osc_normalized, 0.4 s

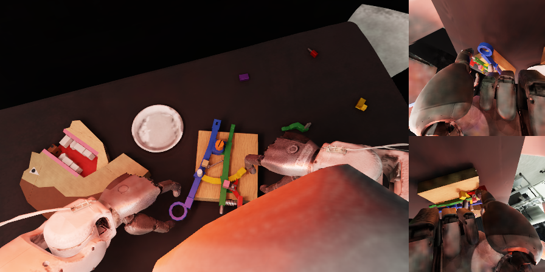R 304 -117 99, 1 28 -96, -99 -14 -5, 31, tips -54 -73 197, -50 -112 198, -28 -77 96, -8 -81 89, 9 -88 81. L 318 90 81, -23 -42 -88, 87 -49 1, 53, tips -60 61 197, -57 125 198, -29 79 95, -10 81 92, 9 87 82. Camera 186 62 801, 34 -14 -93, -37 -93 0

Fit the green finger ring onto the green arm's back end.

[-0.231, -0.535, -0.144, 0.002, -0.016, -0.539, 0.31, 0.000, 0.000, 0.000, 0.000, 0.000, 0.000, 0.000, 0.000, 0.000, 0.000, 0.000, 0.000, 0.000, 0.000, 0.000, 0.000, 0.000, 0.000, 0.000, 0.000, 0.000, -0.12, 0.000, 0.000, 0.000, 0.000, 0.000, 0.000, 0.000, 0.000, 0.000, 0.000, 0.000, 0.000, 0.000, 0.000, 0.000]
